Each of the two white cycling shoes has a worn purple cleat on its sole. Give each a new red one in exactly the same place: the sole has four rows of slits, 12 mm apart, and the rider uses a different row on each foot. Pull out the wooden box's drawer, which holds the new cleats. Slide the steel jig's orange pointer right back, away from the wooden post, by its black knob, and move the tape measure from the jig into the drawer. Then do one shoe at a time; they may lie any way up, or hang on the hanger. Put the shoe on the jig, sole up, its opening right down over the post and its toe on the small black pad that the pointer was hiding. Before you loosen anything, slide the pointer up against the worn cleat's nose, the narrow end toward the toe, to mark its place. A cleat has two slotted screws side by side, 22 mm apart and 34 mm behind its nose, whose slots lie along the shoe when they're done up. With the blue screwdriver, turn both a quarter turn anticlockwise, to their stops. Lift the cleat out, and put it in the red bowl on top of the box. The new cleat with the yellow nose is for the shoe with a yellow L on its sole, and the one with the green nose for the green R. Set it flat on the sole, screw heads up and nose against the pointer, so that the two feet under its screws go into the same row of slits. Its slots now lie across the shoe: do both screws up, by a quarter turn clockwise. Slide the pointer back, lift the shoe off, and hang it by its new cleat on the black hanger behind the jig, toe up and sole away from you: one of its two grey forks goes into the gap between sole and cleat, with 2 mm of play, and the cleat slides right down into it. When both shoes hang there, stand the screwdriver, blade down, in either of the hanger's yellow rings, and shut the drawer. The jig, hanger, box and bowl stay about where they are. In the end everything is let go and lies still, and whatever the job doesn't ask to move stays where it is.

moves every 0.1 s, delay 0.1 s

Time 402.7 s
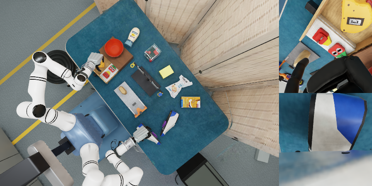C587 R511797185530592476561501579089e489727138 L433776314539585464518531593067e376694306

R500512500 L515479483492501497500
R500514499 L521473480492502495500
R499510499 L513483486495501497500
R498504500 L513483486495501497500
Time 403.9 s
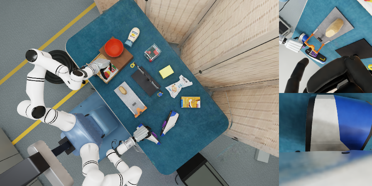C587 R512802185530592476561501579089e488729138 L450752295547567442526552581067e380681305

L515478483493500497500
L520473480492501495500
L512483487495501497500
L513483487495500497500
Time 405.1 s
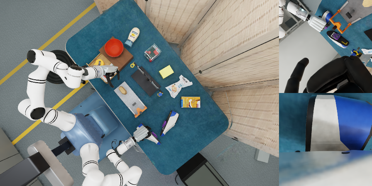C587 R511802185530592476561501579090e488729138 L464731279552546428534566567067e387675303

L505492494
L504494495498500499500
L504494495498500498500
L504494494498501499500
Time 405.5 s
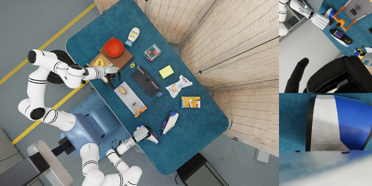C587 R511802185530592476561501579090e488729138 L466729277552544427534568565067e388674302

L505494494498501499500
L504495496
L501498497
L500499498
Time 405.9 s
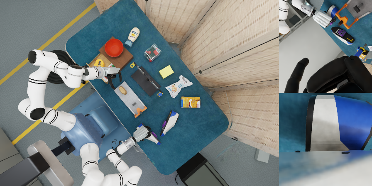C587 R511802185530592476561501579090e488729138 L467727276552542426535568564067e389674302

L500499498
L500499498
L500499498
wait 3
R500500500500501500460
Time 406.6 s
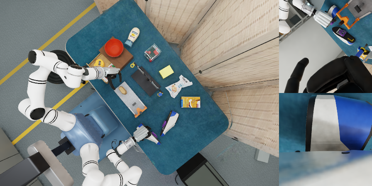C587 R511802185530592476561501579090e488729138 L467727276552542426535569564067e389674302

R500500500500501500460
R500500500500500500460
R500501499500500500460
R500501499500500500460
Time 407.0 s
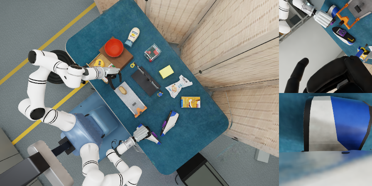C587 R511802185530592476561501579068e488729138 L467727276552542426536569564067e389674302

R501500499499500500460
R501493499
R500486499
R501480501
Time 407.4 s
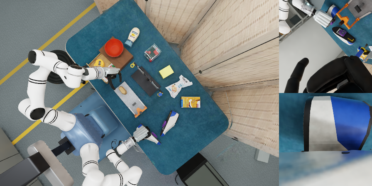C587 R511801184529592475561502579068e488728138 L467727276552542426536569564067e389674302

R503478502
R503486501
R502493501
R501497501
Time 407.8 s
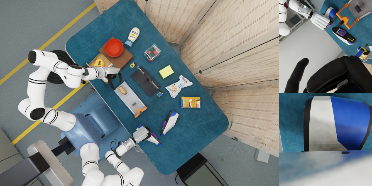C587 R511795184529592475561502579068e490726137 L467727276552542426536569564067e389674302

R502497501
R502497501
R502497501
R501498501
hold
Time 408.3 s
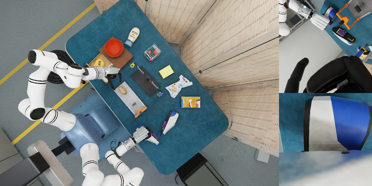C587 R511795184529592475561502579068e490726137 L467727276552542426536569564067e389674302

hold
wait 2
R497489507502496497490 L508506489500500500525
R495478513504492495490 L516513478500500500525
R493473516505490494490 L519517471500501500512
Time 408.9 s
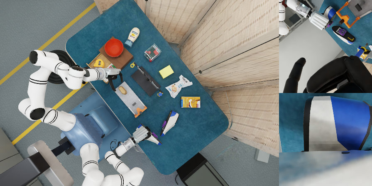C587 R511792187533592478558498581068e491725138 L469728273553541426535569564084e391674301

R493472515504490493490 L511511484
R492471517504490493490 L503504495
R493475515504491494490 L500502502
R493475515504490494490 L500502501
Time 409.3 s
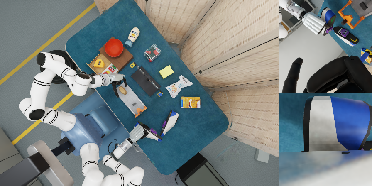C587 R508780194544589489545488588068e493723139 L473731267552541425536568563089e397676299

R493473516504489493490
R493475515504491494490e504493496
R492477516504491494490e502494495
R490477519505489494490
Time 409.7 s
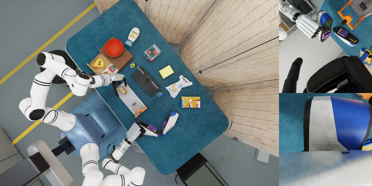C587 R505769200554584501531479593068e494721140 L473731267552541425536568563089e397676299

R491480517504491494490
R489482518503491494490
R486481522504489493490
R488484519504490494490
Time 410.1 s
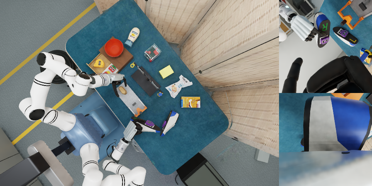C587 R501761208560579514516471594068e496719142 L473732267552541426536568563089e397676299

R488486519504490494490
R486485524504489492490
R487488521504491493490
R485491522504491494490e500501507
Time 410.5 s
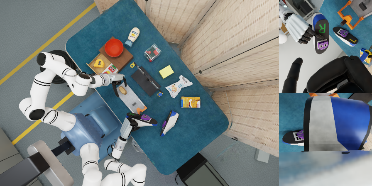C587 R496754217565571527499465594068e497717146 L473732267552541426536568563089e397676299

R482490526505489493490e500501510
R484491523504490494490
R484493523504491494490
R481492527505489493490
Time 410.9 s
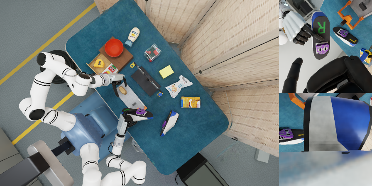C587 R491750226566563540484460590068e497718150 L473732267552541426536568563089e397676299

R482493524504490494490
R483493524504491493490
R483493525505490493490
R483493523505490494490
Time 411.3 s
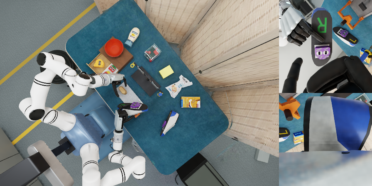C587 R484747236566554553468457584068e497717157 L473732267552541426536568563089e397676299

R491496513502495496490
R493497511501496497490
R492497512502496497490
R492497511502496497490
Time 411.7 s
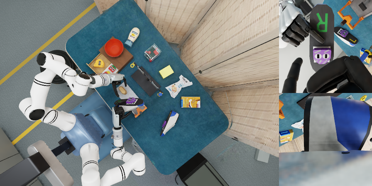C587 R480745242564548560458456580068e497717162 L473732267552541426536568563089e397676299

R493498509502496498490
R494499508501497498490
R495499507501497498490
R495499507501497498490
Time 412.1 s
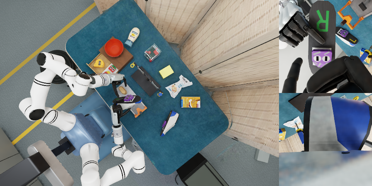C587 R478744246562545564453456576068e497716164 L473732267552541426536568563089e397676299

R496499506501498498490
R495499506501498499490
R497499504
R498500502
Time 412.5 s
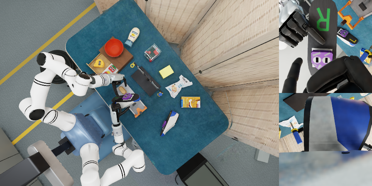C587 R476743248561543567450456574068e497716166 L473732267552541426536568563089e397676299

hold
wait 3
L503503491501500498500
L506505483502501496500
L503504485502503497500
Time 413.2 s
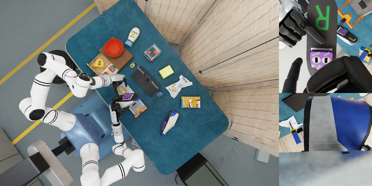C587 R476743248561543567450456574068e497716166 L474732265554541427536567564089e398676299

L505504488501502498500
L506505489501500498500
L506506487
L503503492
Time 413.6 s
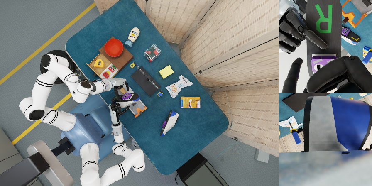C587 R476743248561543567450456574068e497716166 L476734260555540427539565565090e401677298

L503502494
L504503494
L504504494
L504503495
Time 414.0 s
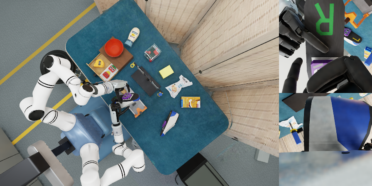C587 R476743248561543567450456574068e497716166 L478735258554540426540565565090e404678296

L504502495
L504502494
L503502496
hold
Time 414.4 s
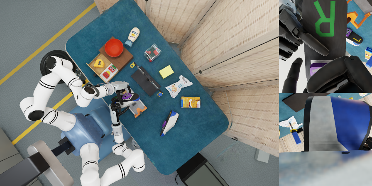C587 R476743248561543567450456574068e497716166 L479736255554540426540565565090e406679295

hold
hold
hold
L500500500500501500460
L500500500500501500460
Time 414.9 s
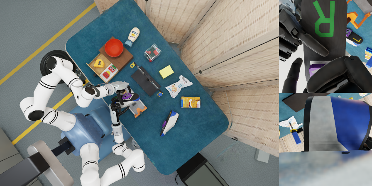C587 R476743248561543567450456574068e497716166 L479737255554540426540565565082e406679295

L500500501500500500460
L500500501500500500460
L500500501500500500460
L500500501500500500460
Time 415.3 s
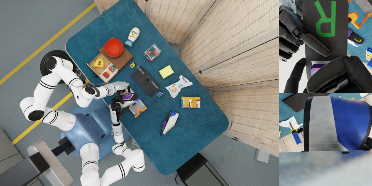C587 R476744249561543567450456574069e497716166 L479737255554540426540565564071e406679295

hold
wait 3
R500499500500499500532
R500499500500499500532
R499499499500500499523
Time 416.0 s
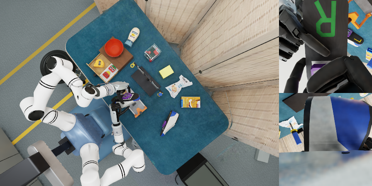C587 R476743248561542567449455574077e497716166 L479737255554540426540565565071e406679295

R501503498499501500507 L500499498
R491496488 L500499498
R482489478 L500499498
R483490481
